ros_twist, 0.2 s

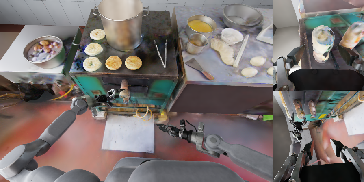R 299 -71 139, 35 84 -42, -16 -39 -91, 49. L 529 175 144, 49 -84 -22, 0 26 -97, 84. Camera 107 63 948, 48 2 -88, 4 -100 0

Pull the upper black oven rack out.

right_twist: {linear: {x: 0.000, y: 0.000, z: 0.000}, angular: {x: 0.00, y: 0.00, z: 0.00}}
right_gripper: {position: 0.050}
left_twist: {linear: {x: 0.047, y: -0.070, z: -0.022}, angular: {x: 0.01, y: 0.01, z: 0.00}}
left_gripper: {position: 0.075}
